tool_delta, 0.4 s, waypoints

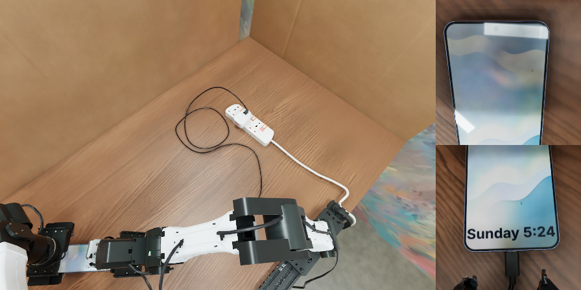R -272 714 26, -65 76 -2, -2 0 100, 31. L -403 691 29, -8 100 -2, -5 2 100, 91. Camera 773, 0 89 46, 100 0 0

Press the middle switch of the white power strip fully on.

R470533470500500501469 L493492489501499500501
